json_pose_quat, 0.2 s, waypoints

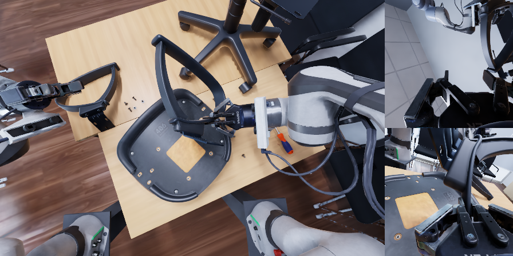R 407 -126 235, 2 94 -33, 92 11 37, 15. L 468 220 398, -1 -94 35, 50 -30 -81, 71. Camera 290 -54 742, 18 -4 -98, -6 -100 3
{"right": {"position": [0.407, -0.126, 0.235], "rotation": [0.313, -0.455, -0.677, -0.486], "gripper": 0.015}, "left": {"position": [0.468, 0.220, 0.398], "rotation": [0.209, 0.149, 0.552, -0.794], "gripper": 0.071}}

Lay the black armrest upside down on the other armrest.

{"right": {"position": [0.416, -0.049, 0.265], "rotation": [0.375, -0.382, -0.635, -0.557], "gripper": 0.000}, "left": {"position": [0.468, 0.221, 0.397], "rotation": [0.210, 0.149, 0.552, -0.793]}}
